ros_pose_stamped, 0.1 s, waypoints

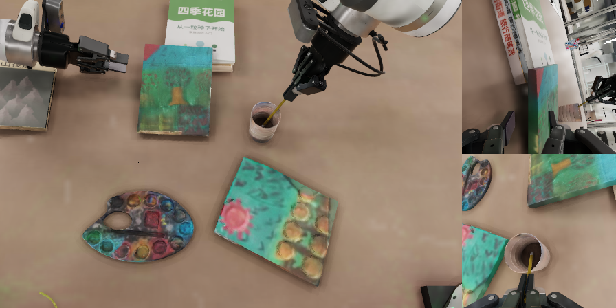R 425 -162 125, -25 41 -87, 96 3 -27, 4. L 535 213 67, 6 -95 -31, -23 -32 92, 45. Camera 0 -3 721, 43 -5 -90, 0 -100 6
right_pose: {position: {x: 0.4249, y: -0.1618, z: 0.1254}, orientation: {x: -0.695, y: -0.674, z: -0.055, w: 0.245}}
right_gripper: {position: 0.0042}
left_pose: {position: {x: 0.5348, y: 0.2128, z: 0.0665}, orientation: {x: 0.807, y: -0.078, z: 0.093, w: 0.579}}
left_gripper: {position: 0.0453}

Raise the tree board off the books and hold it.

right_pose: {position: {x: 0.4259, y: -0.1630, z: 0.1440}, orientation: {x: -0.703, y: -0.688, z: -0.037, w: 0.176}}
right_gripper: {position: 0.0000}
left_pose: {position: {x: 0.5342, y: 0.2130, z: 0.0675}, orientation: {x: 0.807, y: -0.079, z: 0.090, w: 0.579}}
left_gripper: {position: 0.0456}
